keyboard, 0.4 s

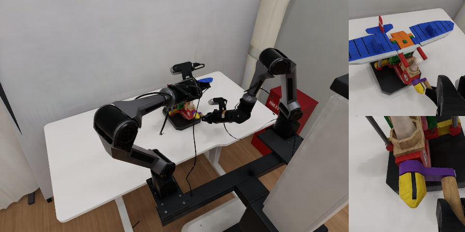R 156 743 781, -59 60 53, 80 35 49, 14. L 65 497 702, 10 55 83, 98 -22 2, 15. Camera 840, 0 68 73, 100 0 0

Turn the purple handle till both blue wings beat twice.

R> a5 r28 s4 l1 x4
